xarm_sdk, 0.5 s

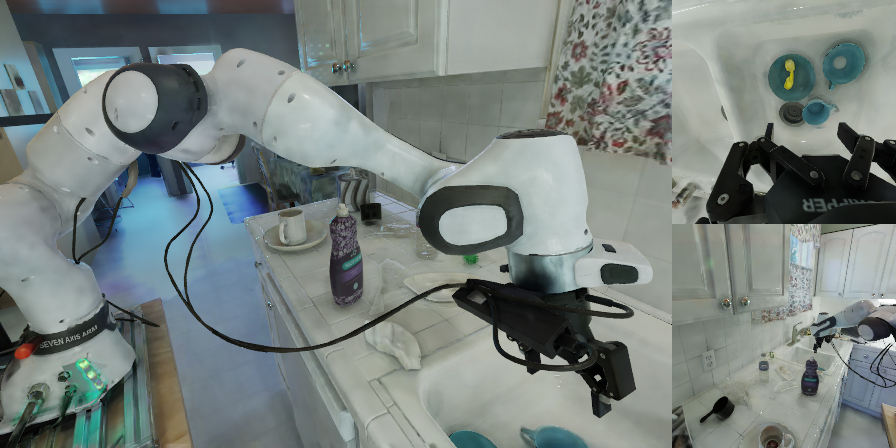R 585 -566 77, 8 -24 -97, 19 96 -22, 87. Camera 187 -693 476, 45 80 -39, 85 -52 -8
arm.set_servo_cartesian([585.4, -566.1, 77.4, -167.2, 7.0, 170.5])
arm.set_gripper_position(844)

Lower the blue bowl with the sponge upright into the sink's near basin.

arm.set_servo_cartesian([575.9, -559.9, 80.8, -167.3, 6.4, 171.7])
arm.set_gripper_position(846)
